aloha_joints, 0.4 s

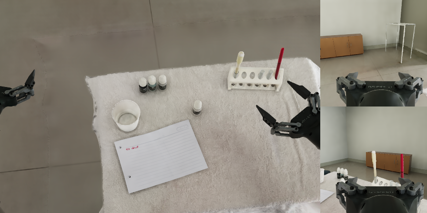R joints -95 15 21 83 72 35 -42, 451 -409 111, 78 61 -10, 62 -79 1, 101. L joints 85 -77 -33 -116 -11 25 5, 538 212 96, 95 -16 -27, -17 -99 -2, 102. Camera 12 -143 957, 43 0 -90, -1 -100 0
[1.488, -1.338, -0.574, -2.025, -0.184, 0.436, 0.083, 1.00, -1.661, 0.259, 0.373, 1.445, 1.261, 0.611, -0.727, 0.99]

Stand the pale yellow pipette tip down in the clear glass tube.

[1.488, -1.338, -0.574, -2.025, -0.184, 0.436, 0.083, 1.00, -1.661, 0.258, 0.375, 1.445, 1.262, 0.613, -0.727, 1.00]
